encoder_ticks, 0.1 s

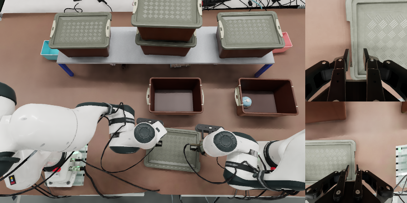R joints 46 -10 46 -167 18 159 81, 22 -188 77, 0 0 -100, -12 -99 0, 28. L joints -71 8 -11 -146 3 155 -78, 53 76 76, -1 0 -100, -13 -99 0, 28. Camera -43 32 1036, 32 2 -95, 0 -100 -3
2568,1933,2568,146,2257,3860,2966,28,1238,2145,1926,383,2087,3811,1159,28

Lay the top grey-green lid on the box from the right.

2529,1980,2587,145,2187,3902,3009,28,1230,2164,1932,378,2113,3836,1128,28
